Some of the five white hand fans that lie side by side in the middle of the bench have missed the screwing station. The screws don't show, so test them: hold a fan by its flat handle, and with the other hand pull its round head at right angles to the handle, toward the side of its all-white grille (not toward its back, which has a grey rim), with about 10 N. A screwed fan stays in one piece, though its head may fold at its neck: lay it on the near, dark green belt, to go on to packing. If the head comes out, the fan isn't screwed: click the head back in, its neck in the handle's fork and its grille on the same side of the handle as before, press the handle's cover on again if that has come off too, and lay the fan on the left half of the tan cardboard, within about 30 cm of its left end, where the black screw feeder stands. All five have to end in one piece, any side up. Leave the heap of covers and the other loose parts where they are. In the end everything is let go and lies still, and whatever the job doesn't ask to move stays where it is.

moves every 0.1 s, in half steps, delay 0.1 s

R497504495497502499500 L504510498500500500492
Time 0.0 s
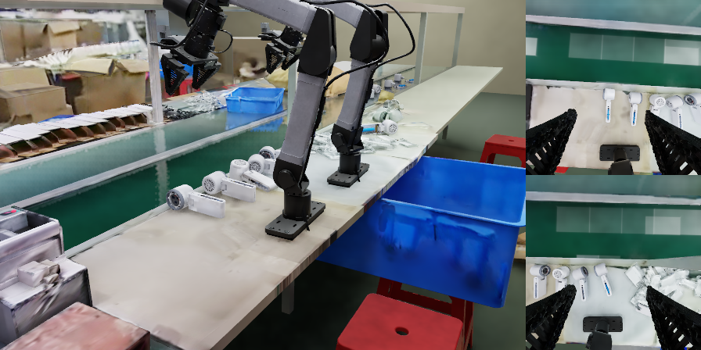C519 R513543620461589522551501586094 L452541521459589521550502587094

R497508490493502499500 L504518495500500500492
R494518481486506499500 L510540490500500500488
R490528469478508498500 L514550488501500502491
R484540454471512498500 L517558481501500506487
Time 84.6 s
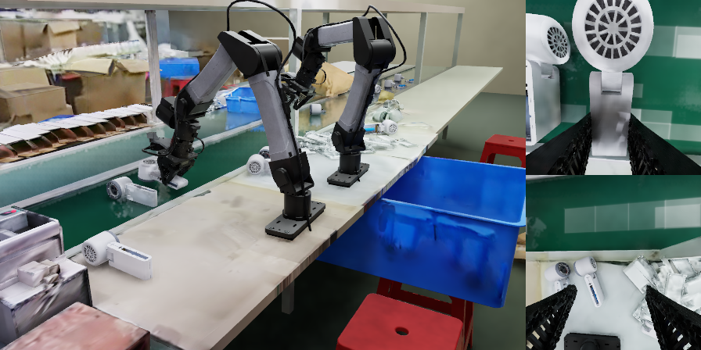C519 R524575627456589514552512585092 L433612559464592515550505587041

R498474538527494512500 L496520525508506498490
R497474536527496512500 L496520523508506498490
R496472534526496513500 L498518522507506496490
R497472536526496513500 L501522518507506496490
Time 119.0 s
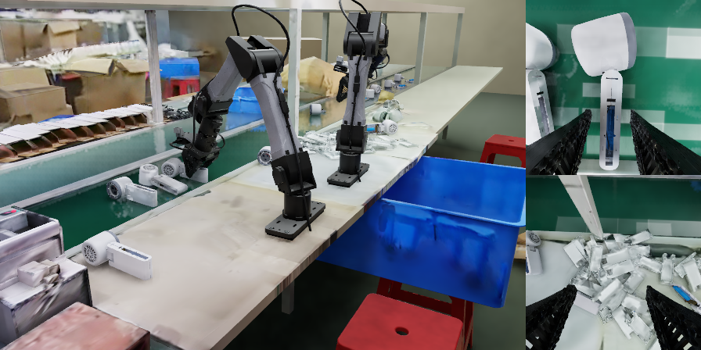C519 R574572660449582526548502587093 L447614585464592518552503585055

L534368508503496501500
L561374512504492503500
L580390517504490503500
L583420509499488503500
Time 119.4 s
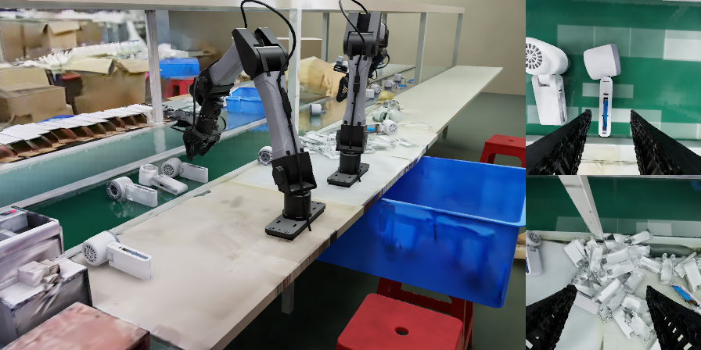C519 R574572660449582526548502587093 L450600588464591519551502586055

L583440505498484501500
L580446504499480503500
L584444507500478504500
L586444512504478507500
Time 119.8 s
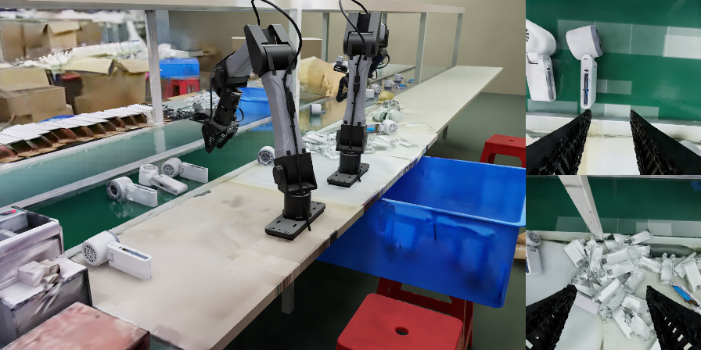C519 R574572660449582526548502587093 L463597592466593515549503587055

L586448512507476508500
L582454508504474507500
L582458508504474507500
L579462511504474507500
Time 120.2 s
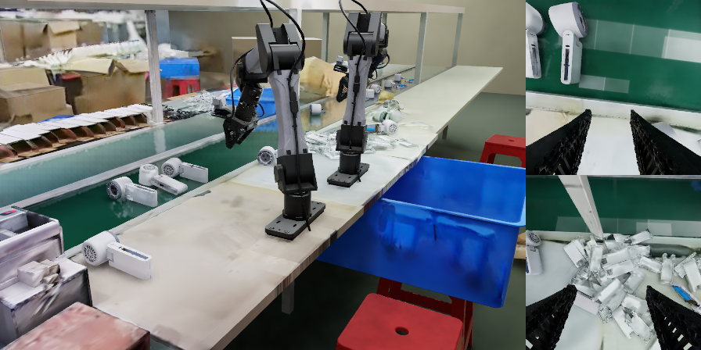C519 R574572660449582526548502587093 L478594596465592515543502590055

L582478508501476506500
L582490503497476506500
L581502501494476506500
L581504501492474507500
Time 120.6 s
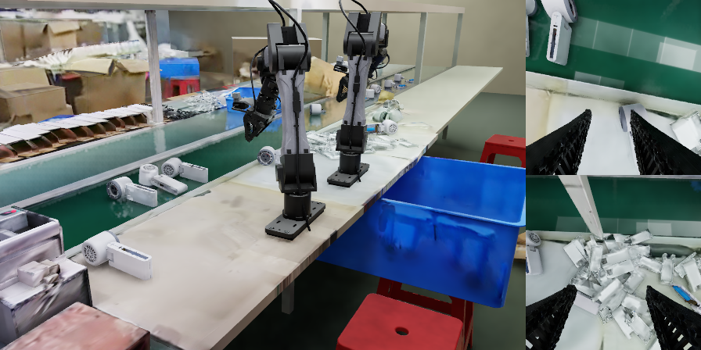C519 R574572660449582526548502587093 L492591602463592516537499593055

L581502501495474507500
L578498501495476507500
L571498495493478508500
L548496487493480508500
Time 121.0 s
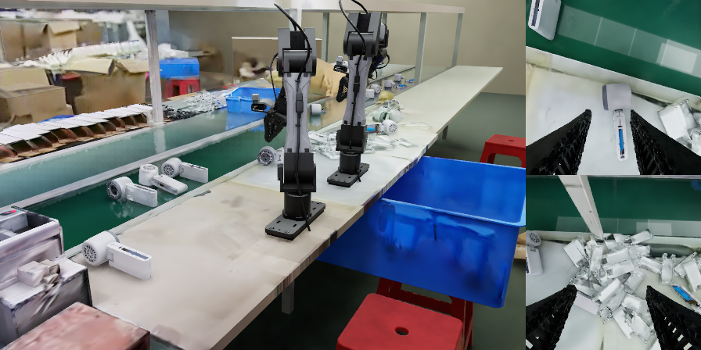C519 R574572660449582526548503587093 L507592606463592513530498596055

L537496484491482509500
L531496481491484509500
L528496485491486509500
L529498482491490509500
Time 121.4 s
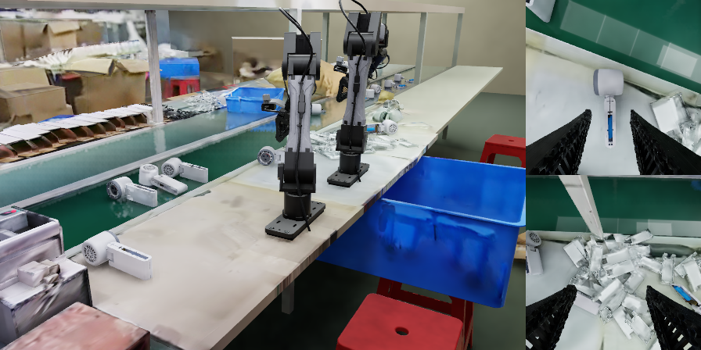C519 R574572660449582526548503587093 L514592608463592511523497597055

L523496480490492510500
L516496480490492510500
L512494480491494509500
L511496478491494509500
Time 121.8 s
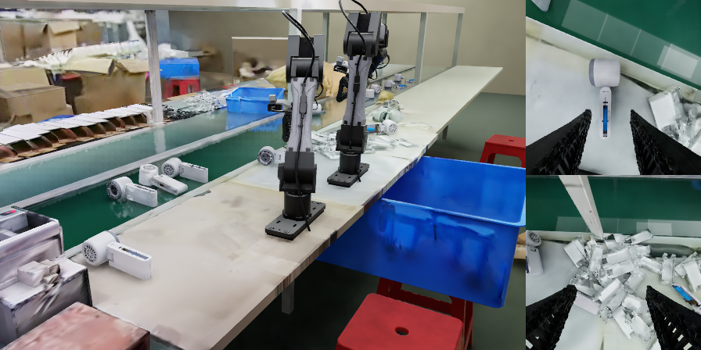C519 R574572660449582526548503587093 L519593609463592510520497598055

L513496479490494510500
L515496482492496511500
L512496480491496512500
L503496476490498510500
